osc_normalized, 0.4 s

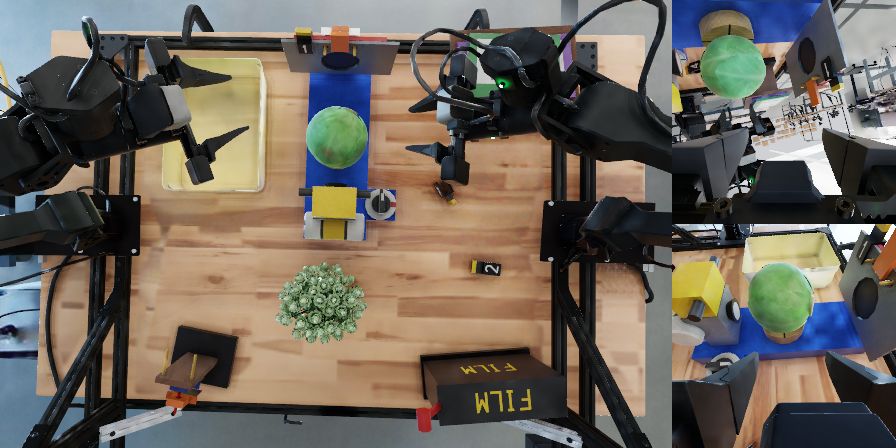R 157 -118 164, 6 75 -65, 100 -8 -1, 56. L 166 152 234, 38 -80 -46, 93 30 23, 63. Camera -14 -5 737, 3 2 -100, 2 -100 -2

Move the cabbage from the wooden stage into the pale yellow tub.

[-0.014, 0.059, -0.039, -0.034, 0.009, 0.063, -0.39, -0.007, -0.089, -0.106, 0.157, 0.107, -0.105, -0.45]
